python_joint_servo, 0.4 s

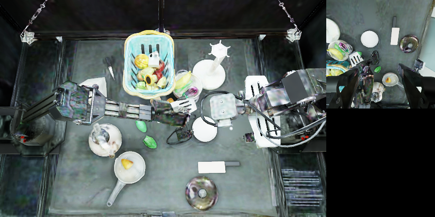R joints 11 -13 -7 0 105 10, -62 -201 353, 0 9 -100, -100 -4 0, 61. L joints -1 45 -23 31 76 58, 99 -39 34, 50 10 -86, 32 -94 8, 49. Camera -205 2 910, 31 -1 -95, -1 -100 1
right.servo_j([0.197, -0.225, -0.115, 0.004, 1.839, 0.176])
right.gripper.move(0.061)
left.servo_j([-0.017, 0.787, -0.395, 0.544, 1.328, 1.013])
left.gripper.move(0.049)

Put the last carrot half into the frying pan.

left.servo_j([-0.017, 0.807, -0.391, 0.544, 1.326, 1.000])
left.gripper.move(0.050)
